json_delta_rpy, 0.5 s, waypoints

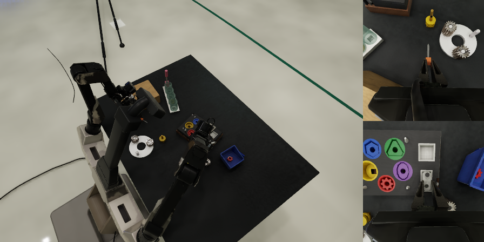R 434 -127 55, 51 14 -85, 25 -97 -1, 19. L 211 207 71, 26 -72 -64, -94 -35 1, 11. Camera 47 -473 1038, 30 46 -84, 83 -56 -1

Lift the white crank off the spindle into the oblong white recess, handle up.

{"right": {"position": {"x": -1.5, "y": -0.5, "z": 1.0}, "rotation": {"roll": 0.0, "pitch": 0.4, "yaw": 0.0}, "grip": 0.30}, "left": {"position": {"x": -0.1, "y": 0.2, "z": -0.1}, "grip": 0.00}}
